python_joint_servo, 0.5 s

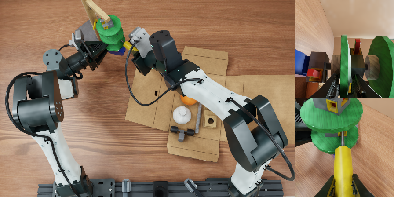R joints 34 110 73 4 -11 -9, 436 76 150, 58 63 -51, 74 -68 1, 20. L joints 9 127 55 75 68 -94, 469 176 135, 54 -84 -1, 2 0 100, 10. Camera 20 2 890, 32 4 -95, -1 -100 -5
right.servo_j([0.595, 1.922, 1.280, 0.068, -0.198, -0.151])
right.gripper.move(0.020)
left.servo_j([0.161, 2.223, 0.958, 1.303, 1.184, -1.641])
left.gripper.move(0.010)

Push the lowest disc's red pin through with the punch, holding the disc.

right.servo_j([0.547, 1.677, 0.985, 0.108, -0.243, -0.179])
right.gripper.move(0.000)
left.servo_j([0.161, 2.221, 0.962, 1.294, 1.182, -1.637])
left.gripper.move(0.000)
